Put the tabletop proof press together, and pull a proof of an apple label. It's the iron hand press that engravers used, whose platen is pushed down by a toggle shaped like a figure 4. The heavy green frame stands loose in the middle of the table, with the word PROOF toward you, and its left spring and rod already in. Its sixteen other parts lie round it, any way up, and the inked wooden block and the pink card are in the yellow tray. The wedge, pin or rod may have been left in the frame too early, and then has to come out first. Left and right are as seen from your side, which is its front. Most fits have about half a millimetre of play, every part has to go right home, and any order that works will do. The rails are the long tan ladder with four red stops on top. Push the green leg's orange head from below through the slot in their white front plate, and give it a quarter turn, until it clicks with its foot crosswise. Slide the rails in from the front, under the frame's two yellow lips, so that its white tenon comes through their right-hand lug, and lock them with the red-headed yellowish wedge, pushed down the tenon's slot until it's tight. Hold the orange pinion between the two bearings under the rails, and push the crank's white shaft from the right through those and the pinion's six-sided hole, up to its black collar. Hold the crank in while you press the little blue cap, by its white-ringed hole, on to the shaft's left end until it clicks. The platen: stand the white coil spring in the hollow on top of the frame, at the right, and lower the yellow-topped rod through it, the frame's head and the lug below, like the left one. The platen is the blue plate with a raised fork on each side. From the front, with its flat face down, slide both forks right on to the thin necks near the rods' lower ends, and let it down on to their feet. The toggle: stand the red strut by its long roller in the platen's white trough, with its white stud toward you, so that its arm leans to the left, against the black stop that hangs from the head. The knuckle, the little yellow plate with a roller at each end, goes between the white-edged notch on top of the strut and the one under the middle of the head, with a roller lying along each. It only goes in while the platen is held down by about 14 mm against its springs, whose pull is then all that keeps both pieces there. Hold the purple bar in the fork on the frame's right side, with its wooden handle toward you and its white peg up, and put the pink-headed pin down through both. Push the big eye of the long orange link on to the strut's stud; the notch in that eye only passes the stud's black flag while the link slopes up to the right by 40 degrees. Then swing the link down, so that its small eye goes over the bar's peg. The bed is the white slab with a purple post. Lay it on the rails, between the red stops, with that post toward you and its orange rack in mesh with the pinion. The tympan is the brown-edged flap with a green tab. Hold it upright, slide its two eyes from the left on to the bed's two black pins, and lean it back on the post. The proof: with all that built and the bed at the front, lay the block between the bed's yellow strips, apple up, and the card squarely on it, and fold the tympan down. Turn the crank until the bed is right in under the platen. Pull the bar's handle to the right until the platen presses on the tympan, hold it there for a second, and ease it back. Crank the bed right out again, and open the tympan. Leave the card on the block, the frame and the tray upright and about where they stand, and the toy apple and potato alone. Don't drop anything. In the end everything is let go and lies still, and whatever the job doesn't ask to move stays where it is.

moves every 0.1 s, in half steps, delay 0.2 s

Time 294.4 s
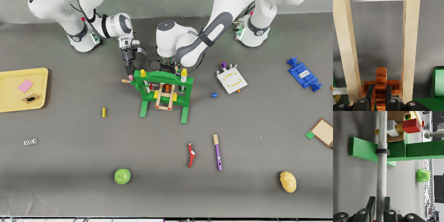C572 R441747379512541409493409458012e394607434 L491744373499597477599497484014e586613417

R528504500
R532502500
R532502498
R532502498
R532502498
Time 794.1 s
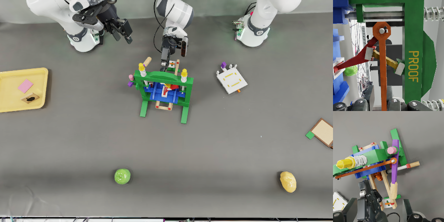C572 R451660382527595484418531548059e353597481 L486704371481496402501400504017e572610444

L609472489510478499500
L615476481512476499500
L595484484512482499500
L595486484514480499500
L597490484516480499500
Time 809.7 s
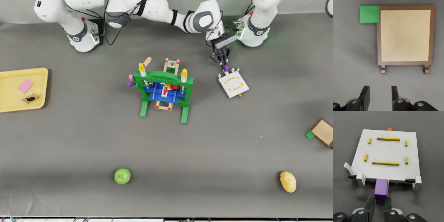C572 R572754405533571437411500454015e437672444 L700739288504600498573498569029e658635398

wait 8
R502494500
R502486500
R500468502
R500450504
R487430517500504500490
R472418530502506502490
R449424543502512504490
R431430552502516506490
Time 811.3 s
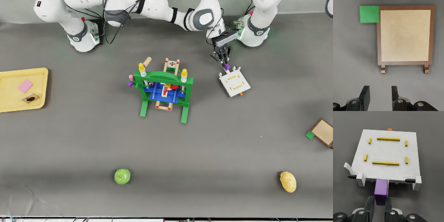C572 R572749405533570437411501454015e437668443 L700739288504600498572498569029e658635398

R427446549502516506490
R417454547502518504490
R409460540500518504490
R405462538500520504490
R400460532500522504490
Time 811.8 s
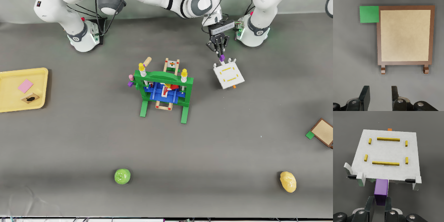C572 R563738414527572436407501462015e433651444 L700739288504600498572498569029e658635398

R396456526500522504490
R396456522500522504490
R395456515498522502490
R395456513498522502490
R395458511498522502490
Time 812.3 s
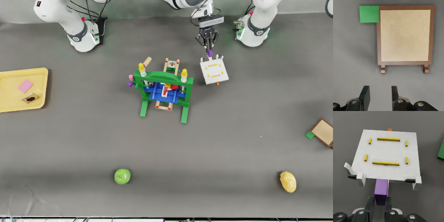C572 R546734418516573433403499475015e427637445 L700739288504600498572498569029e658635398

R397458510498522500490
R397460508498524500490
R399460506496522500490
R401460506496522500490
R403460506496522498490
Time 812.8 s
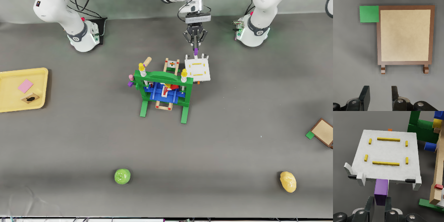C572 R527729418505572431400498490015e419625446 L700739288504600498572498569029e658635398

R405460506498522498490
R411464506498520498490
R422468505498518498490
R437472506496514498490
R457476507498510498490
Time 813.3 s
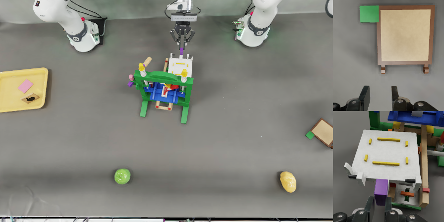C572 R508726417495572430400497505015e411616448 L700739288504600498572498569029e658635398

R469482508498508498490
R479488509498506498490
R487490509
R493490510500504498490
R503492510
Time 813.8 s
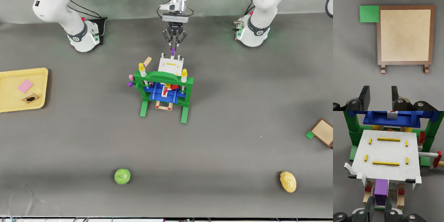C572 R498726416490571430401498512015e407612448 L700739288504600498572498569029e658635398

R509494509
R513496509
R515498509
R519498511
R523496511
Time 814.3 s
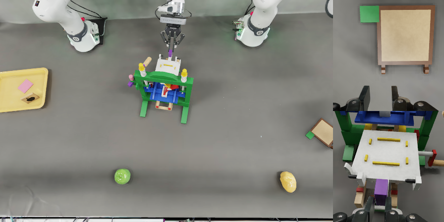C572 R495728416488570430401497514015e406612448 L700739288504600498572498569029e658635398

R525494512
R527492512
R527492512
R527492512
R525492510
R524492508
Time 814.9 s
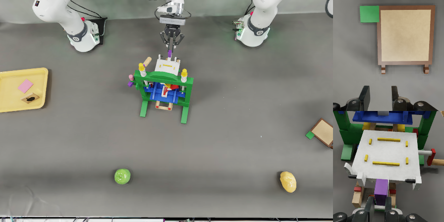C572 R495729416488571430401497514015e406612448 L700739288504600498572498569029e658635398

R518494503
R512498501
R506504498
R502506496
R500504496
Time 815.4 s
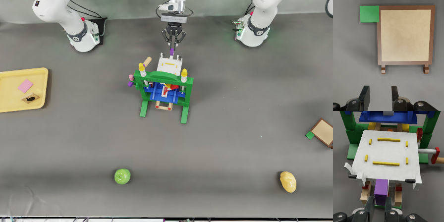C572 R497727417490571431401499514015e407612448 L700739288504600498572498569029e658635398

hold
R500498496
R500496496
R500494498
R500496498
